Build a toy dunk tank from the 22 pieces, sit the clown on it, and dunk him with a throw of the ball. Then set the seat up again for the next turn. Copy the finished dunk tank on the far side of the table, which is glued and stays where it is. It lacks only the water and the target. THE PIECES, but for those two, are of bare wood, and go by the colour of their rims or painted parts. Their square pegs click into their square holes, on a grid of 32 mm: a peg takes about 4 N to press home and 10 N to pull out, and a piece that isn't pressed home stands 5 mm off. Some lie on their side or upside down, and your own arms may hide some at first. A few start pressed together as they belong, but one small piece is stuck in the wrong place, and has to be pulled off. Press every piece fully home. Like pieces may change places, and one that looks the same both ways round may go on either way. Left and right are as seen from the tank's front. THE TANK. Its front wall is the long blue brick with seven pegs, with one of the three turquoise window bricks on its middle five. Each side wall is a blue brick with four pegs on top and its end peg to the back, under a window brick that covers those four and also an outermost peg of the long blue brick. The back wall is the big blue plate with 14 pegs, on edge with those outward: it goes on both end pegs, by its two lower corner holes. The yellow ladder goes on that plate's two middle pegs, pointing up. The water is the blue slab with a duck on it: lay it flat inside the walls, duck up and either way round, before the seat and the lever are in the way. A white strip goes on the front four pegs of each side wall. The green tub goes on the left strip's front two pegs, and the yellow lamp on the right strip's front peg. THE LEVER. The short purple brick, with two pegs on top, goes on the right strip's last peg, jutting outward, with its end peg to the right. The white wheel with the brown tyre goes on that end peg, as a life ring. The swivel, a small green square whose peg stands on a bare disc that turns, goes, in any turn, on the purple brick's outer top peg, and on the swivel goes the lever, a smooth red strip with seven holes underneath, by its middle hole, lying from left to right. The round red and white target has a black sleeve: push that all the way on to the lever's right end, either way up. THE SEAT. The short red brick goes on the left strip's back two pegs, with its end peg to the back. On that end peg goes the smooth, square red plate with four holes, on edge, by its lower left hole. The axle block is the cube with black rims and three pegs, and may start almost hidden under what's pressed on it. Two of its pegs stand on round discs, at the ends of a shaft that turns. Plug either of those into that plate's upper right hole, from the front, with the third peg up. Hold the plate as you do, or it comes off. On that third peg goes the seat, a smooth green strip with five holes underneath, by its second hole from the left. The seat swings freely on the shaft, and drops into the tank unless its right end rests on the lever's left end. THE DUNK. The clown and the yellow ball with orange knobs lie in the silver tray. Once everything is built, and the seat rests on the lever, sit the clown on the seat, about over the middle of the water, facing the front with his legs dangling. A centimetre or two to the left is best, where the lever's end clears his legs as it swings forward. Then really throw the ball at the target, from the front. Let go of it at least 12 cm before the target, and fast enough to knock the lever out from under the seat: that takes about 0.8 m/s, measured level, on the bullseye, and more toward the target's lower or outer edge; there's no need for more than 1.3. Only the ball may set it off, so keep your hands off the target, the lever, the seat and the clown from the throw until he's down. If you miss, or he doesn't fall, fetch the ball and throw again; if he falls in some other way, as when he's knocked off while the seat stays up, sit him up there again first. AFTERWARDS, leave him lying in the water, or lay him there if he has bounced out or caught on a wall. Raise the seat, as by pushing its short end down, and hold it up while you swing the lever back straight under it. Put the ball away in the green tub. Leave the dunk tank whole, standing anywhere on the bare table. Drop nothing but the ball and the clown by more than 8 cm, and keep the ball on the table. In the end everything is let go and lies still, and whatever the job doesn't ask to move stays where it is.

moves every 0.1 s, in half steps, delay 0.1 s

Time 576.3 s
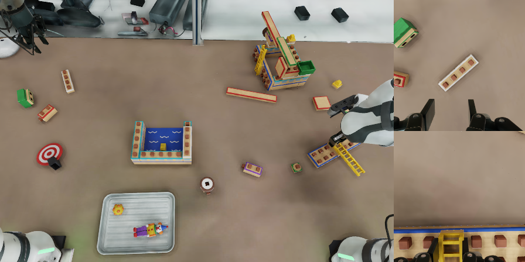C563 R639718346500600500589500546031e633560276 L353673425500600500530500596044e360582308

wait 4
L520492490501508498484
L543484481501516498484
R503472499 L579470460502534496484
R503446499 L607458438504550495500
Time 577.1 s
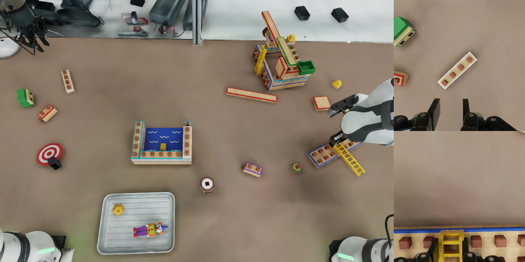C563 R639718346500600500589500546031e633560276 L355673425500600500532500595031e360582308

R468414502498508504490 L627446417507564495500
R434388504498518508490 L632440401509574495500
R387380503492532516490 L623442397511578496500
R352386504489544523490 L614448397512580497500
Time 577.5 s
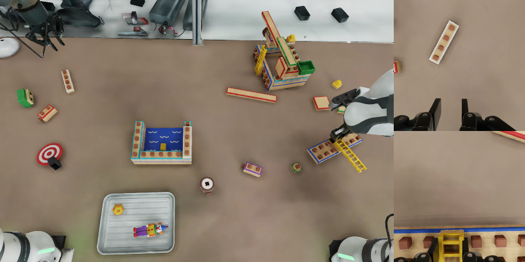C563 R635709347498600496591504542031e633558270 L376666419506600501562495578029e363575301

R328398506481556531490 L605456402514580498500
R325410509475562533490 L596464406516582499500
R330418511466566533490 L589468412518582500500
R336424514462568533490 L585468415518580500500
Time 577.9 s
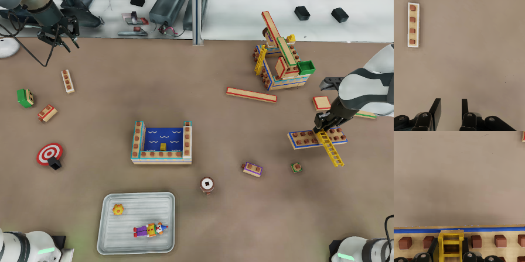C563 R611694348482598488597520514031e630556263 L395658409511599503589488544029e367566291

R341428517456570532490 L581468419520580501500
R344436520452568530490 L578468420521580501500
R343442522447566528490 L575470423521580501500
R342444524445564527490 L572472424523578502500
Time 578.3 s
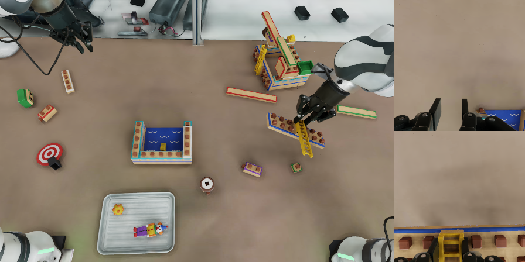C563 R588682349461589477591533475031e629556265 L411652401517598506599483502029e371562283

R338442527440562524490 L570472425525578503500
R337440526436560522490 L569474427527578504500
R330434527434554522490 L568474428527578504500
R327432528433550519490 L568474428529578505500
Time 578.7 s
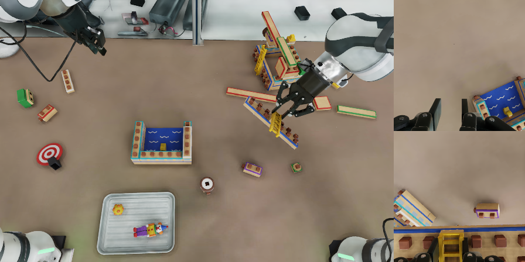C563 R566673351443575467573529438031e626559273 L425647393522597508590483459029e374559275

R331434528437544516490 L567476430531576506500
R338436527442538514490 L569476431532576507500
R360446524455528511490 L569476431531576508500
R380452520463522509490 L569476431533576509500
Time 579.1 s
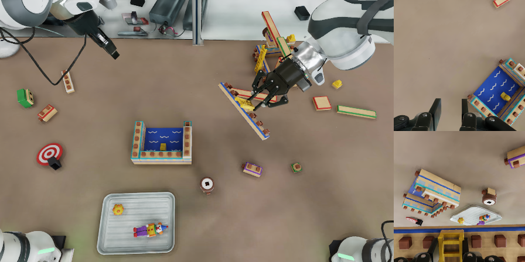C563 R543663354430560460556511418031e623563281 L439641386527596511565490424029e376556269

R408462516472516507490 L571476432534574508500
R427470514480512506490 L570476434536574508500
R453480511486508506490 L570478434536574508500
R467486509490506506490 L570478434538572509500
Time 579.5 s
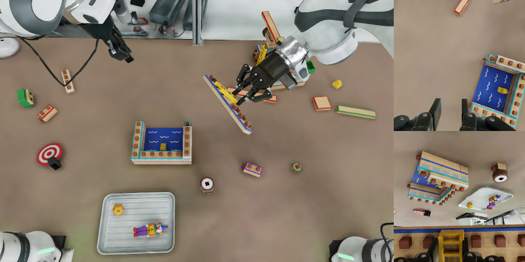C563 R532658355427554458551502414031e620566284 L452637379531594513533502406029e379555264

R477490507493506505490 L574476434538572509500
R480492506494506504490 L574476434540572510500
R480492504494506504490 L579474432540572510500
R480492504496506505490 L581474433542572509500
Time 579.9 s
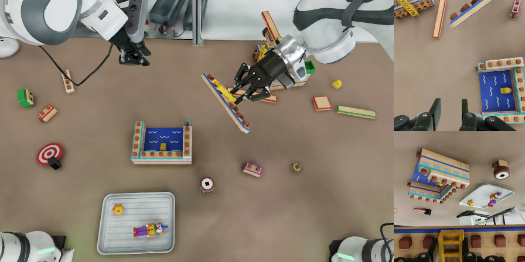C563 R530657356426553457551501414031e620566285 L469631370536592515489521403029e381555259

R480492504496506505490 L587470431542570509500
R480492504496506505490 L592468429544570510500
R480492504496506505490 L602464427543570512500
R480492504496506505490 L608458428545568513500
